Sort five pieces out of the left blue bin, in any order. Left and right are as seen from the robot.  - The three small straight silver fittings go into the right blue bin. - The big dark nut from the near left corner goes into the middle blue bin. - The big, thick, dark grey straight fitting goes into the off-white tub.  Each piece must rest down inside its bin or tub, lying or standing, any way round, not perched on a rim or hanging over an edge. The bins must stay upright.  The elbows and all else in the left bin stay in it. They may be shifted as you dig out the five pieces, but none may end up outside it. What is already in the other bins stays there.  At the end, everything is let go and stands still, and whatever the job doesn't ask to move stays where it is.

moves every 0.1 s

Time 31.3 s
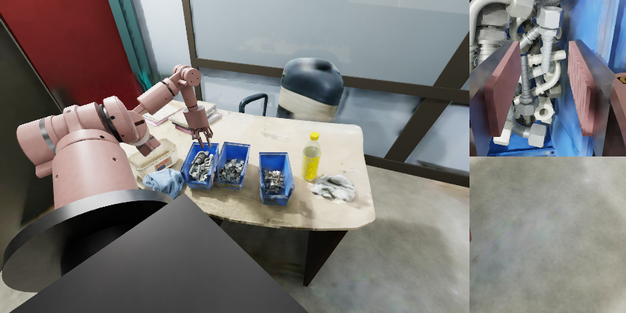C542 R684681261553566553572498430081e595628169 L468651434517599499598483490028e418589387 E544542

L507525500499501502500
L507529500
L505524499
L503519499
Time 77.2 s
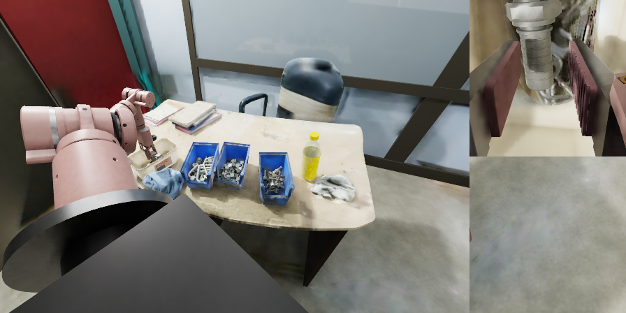C542 R684681260553566553572498430081e595628168 L399667434496600503579505439028e396596369 E544542

L502456500
L504449499
L507446498
L524457491499496498500
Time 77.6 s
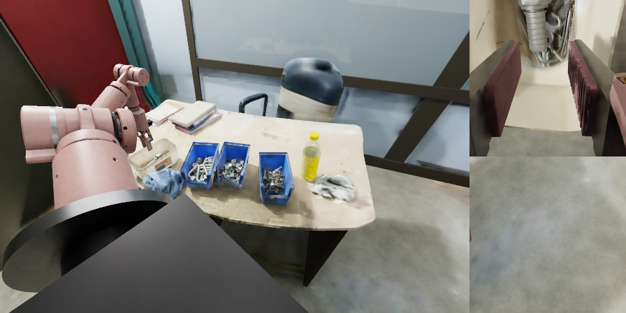C542 R684681260553566553572498430081e595628168 L402646432497600503580504441028e395591372 E544542

L539470483498491497500
L548486480499490496500
L553498477499490495500
L554502476498491494500
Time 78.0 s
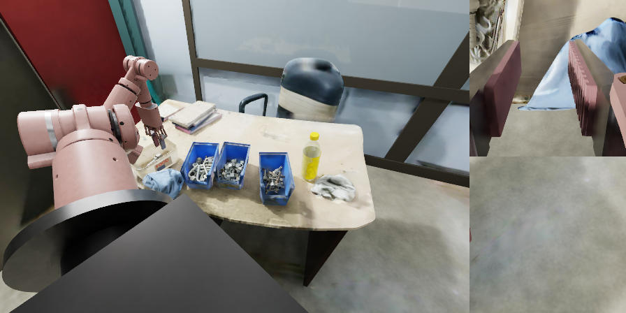C542 R684681260553566553572498430081e595628168 L422640422502600500589498455028e403595375 E544542

L553502477498491495500e516514499
L553502476498490495500e515512499
L551503476498491495500
L544508480498492496500
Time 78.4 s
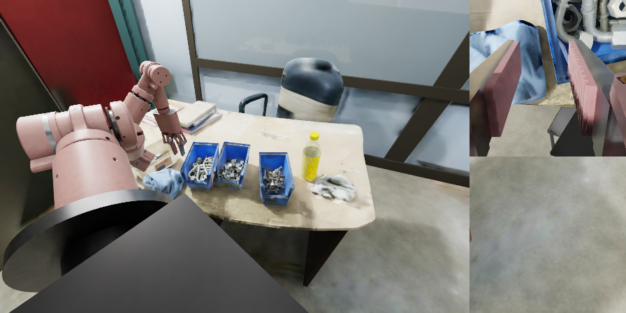C542 R684681260553566553572498430081e595628168 L444642412510599498595490469028e410601374 E544542

L537513484498493497500
L522515490499497498500e497506493
L508516496e487501493
L500510498
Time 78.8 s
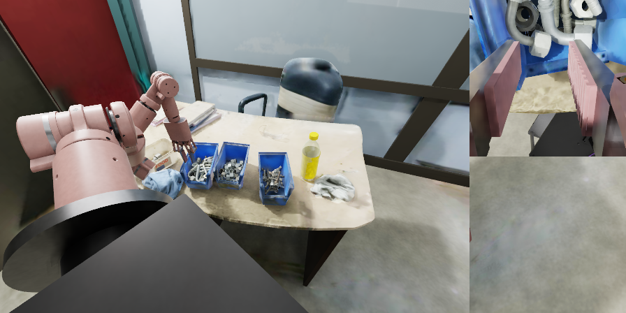C542 R684681260553566553572498430081e595628168 L452648408512599497595487473028e411604371 E544542

L500502499
hold
hold
L502504506502502504492
L503508512504505509492
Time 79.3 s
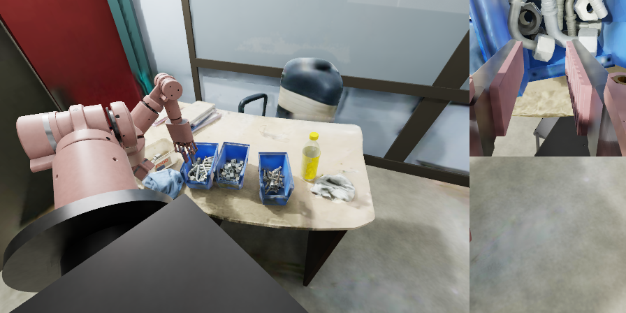C542 R684681260553566553572498430081e595628168 L453650409508600498595492471022e412603373 E544542

L504512517505508513495
L504513522506510516500
L503510516504508513500
L503507511503505509500
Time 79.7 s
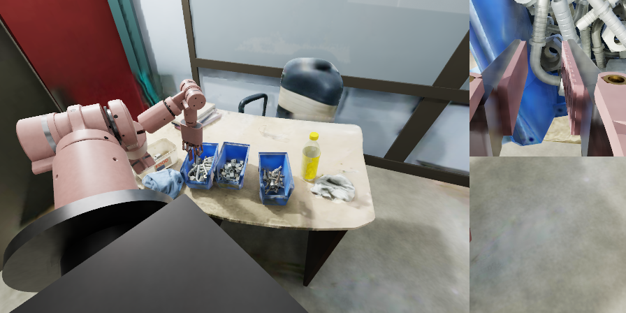C542 R684681260553566553572498430081e595628168 L454654417488599506591513460020e416599379 E544542

L502503505501502504500
hold
hold
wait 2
L498510503501504501495
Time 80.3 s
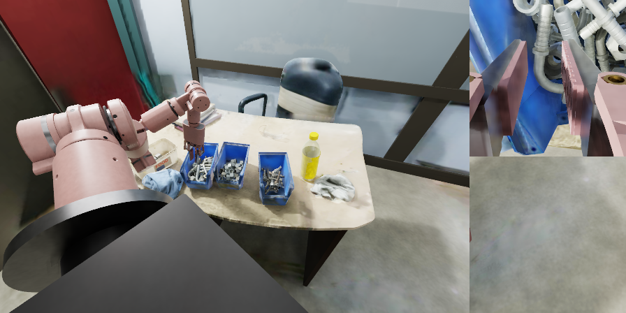C542 R684681260553566553572498430081e595628168 L455655418486599507589516458019e417598380 E544542

L495519504501509502495
L492520503500509502500
L493518503500507501500
L496511501500503501500
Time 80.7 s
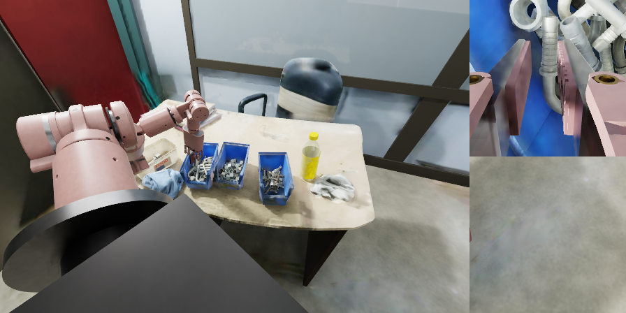C542 R684681260553566553572498430081e595628168 L453663420486598510584517448015e414599379 E544542

L498502499
hold
hold
L499504499501500501500
L498507499502500503500
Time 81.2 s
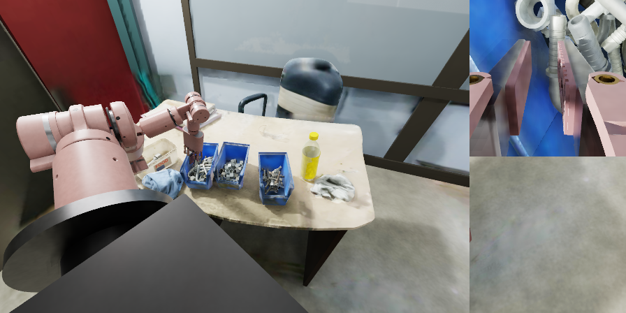C542 R684681260553566553572498430081e595628168 L452664420483598511583520449015e413599378 E544542

L499507499
L500507499
L500508500
L500508500
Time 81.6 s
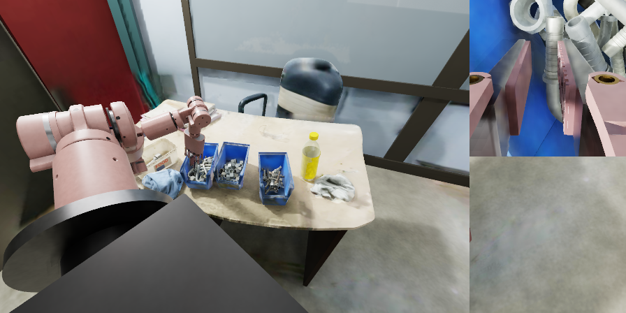C542 R684681260553566553572498430081e595628168 L452666421482598512583521448015e414600378 E544542

L500500500
L500500500500500500500
L500499501
L500495500
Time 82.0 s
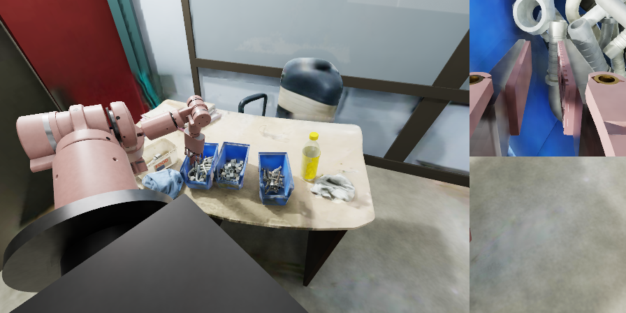C542 R684681260553566553572498430081e595628168 L452665421482598513583522448015e414600378 E544542

hold
hold
hold
L501500499498502497500
L502500498496503495500
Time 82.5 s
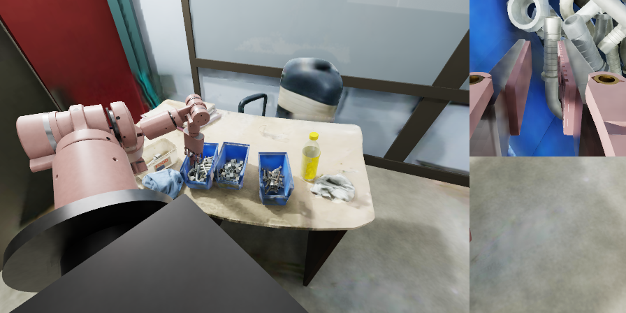C542 R684681260553566553572498430081e595628168 L453665420485598511582518446015e413600378 E544542

L502500498497501497500
L503500498
L502501499
L500503500
